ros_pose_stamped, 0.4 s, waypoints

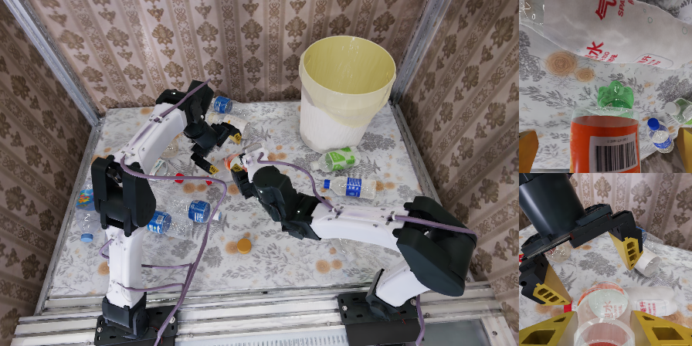R 330 10 214, 87 42 -26, 44 -90 0, 34. L 415 66 146, 1 -43 -90, 70 -64 32, 92. Camera -117 -11 860, 54 -2 -84, -7 -100 -2
right_pose: {position: {x: 0.3296, y: 0.0103, z: 0.2140}, orientation: {x: -0.775, y: -0.179, z: -0.592, w: 0.134}}
right_gripper: {position: 0.0339}
left_pose: {position: {x: 0.4146, y: 0.0659, z: 0.1456}, orientation: {x: 0.903, y: 0.368, z: -0.079, w: 0.208}}
left_gripper: {position: 0.0919}

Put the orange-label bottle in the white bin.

right_pose: {position: {x: 0.3147, y: -0.0426, z: 0.2433}, orientation: {x: -0.804, y: -0.157, z: -0.565, w: 0.100}}
right_gripper: {position: 0.0000}
left_pose: {position: {x: 0.3938, y: 0.0880, z: 0.1674}, orientation: {x: 0.908, y: 0.357, z: -0.091, w: 0.201}}
left_gripper: {position: 0.0928}
